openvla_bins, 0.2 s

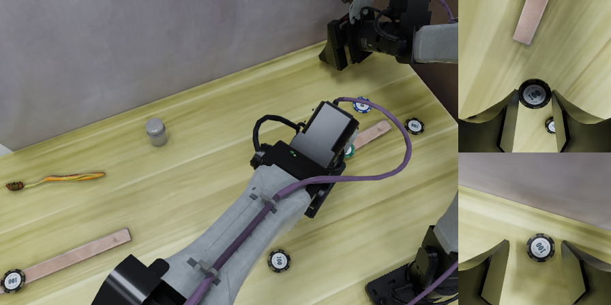R 230 -231 844, -55 -31 77, 75 -59 30, 62. L 117 70 670, 26 5 96, 82 52 -25, 39. Camera 702, 0 -43 -90

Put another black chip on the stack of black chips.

128 128 128 128 128 128 181 124 138 121 129 129 130 77
